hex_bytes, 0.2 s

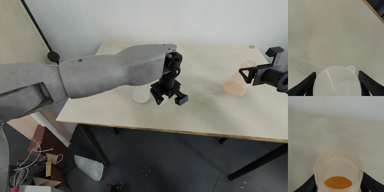R 448 388 499, -21 36 91, 98 1 22, 58. L 83 477 409, 0 100 1, -83 1 -56, 61. Camera 560, -1 74 67, 100 1 0

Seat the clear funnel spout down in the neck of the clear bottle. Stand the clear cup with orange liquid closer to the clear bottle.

8038048008008008006248008008008008008005D3
